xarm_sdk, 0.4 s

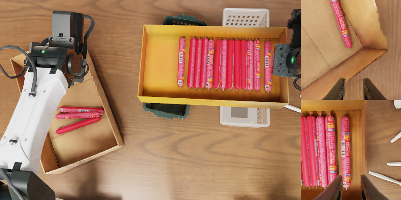R 386 -255 198, 34 -1 -94, -6 -100 -1, 21. L 414 272 161, 37 29 -88, 93 -14 35, 20. Camera 144 -3 875, 21 9 -97, 2 -100 -9
right.set_servo_cartesian([386.4, -254.7, 198.1, -179.2, -19.6, -3.9])
right.set_gripper_position(189)
left.set_servo_cartesian([414.2, 271.8, 161.2, 158.5, -18.9, 88.7])
left.set_gripper_position(186)

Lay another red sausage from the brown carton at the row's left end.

right.set_servo_cartesian([386.5, -254.7, 198.4, -179.2, -19.7, -3.9])
right.set_gripper_position(180)
left.set_servo_cartesian([414.3, 317.5, 152.0, 156.5, -17.7, 101.2])
left.set_gripper_position(181)
